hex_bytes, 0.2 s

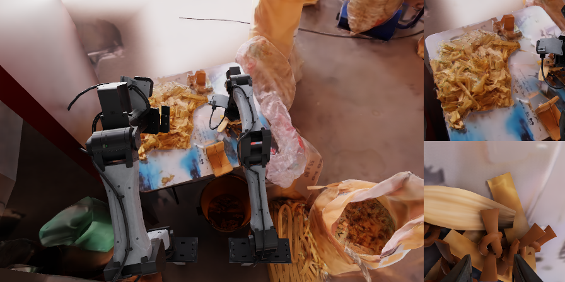R 84 923 627, -4 99 12, 27 -10 96, 31. L -174 575 409, 8 63 77, 99 1 -11, 98. Camera 974, 0 88 48, 100 0 0

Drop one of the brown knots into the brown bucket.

7F57F18437FB8047FEBB5800800800800800800000
